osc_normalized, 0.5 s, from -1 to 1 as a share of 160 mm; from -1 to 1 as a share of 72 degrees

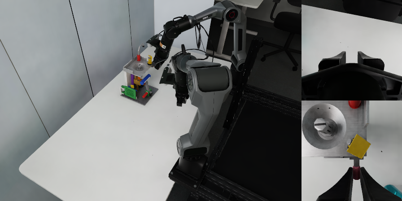R 359 -100 176, 27 0 -96, 1 -100 0, 12. L 136 71 190, -3 -26 -97, -23 94 -24, 23. Camera -106 758 851, 37 -63 -69, -86 -51 0

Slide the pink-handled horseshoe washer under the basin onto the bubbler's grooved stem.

[0.041, 0.000, 0.006, 0.000, 0.000, 0.000, 1.00, 0.000, 0.000, 0.000, 0.000, 0.000, 0.000, 0.55]
